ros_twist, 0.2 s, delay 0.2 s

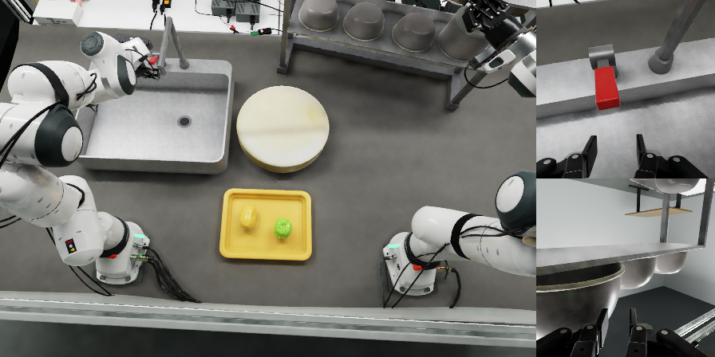R 614 -526 563, 80 59 8, -59 80 -2, 26. L 595 465 192, 41 -11 -91, -18 -98 4, 45. Camera -190 7 1220, 35 0 -94, 4 -100 1

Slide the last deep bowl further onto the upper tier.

right_twist: {linear: {x: 0.047, y: -0.008, z: -0.001}, angular: {x: 0.00, y: 0.00, z: 0.00}}
right_gripper: {position: 0.026}
left_twist: {linear: {x: 0.002, y: 0.004, z: 0.001}, angular: {x: 0.00, y: 0.02, z: 0.00}}
left_gripper: {position: 0.044}
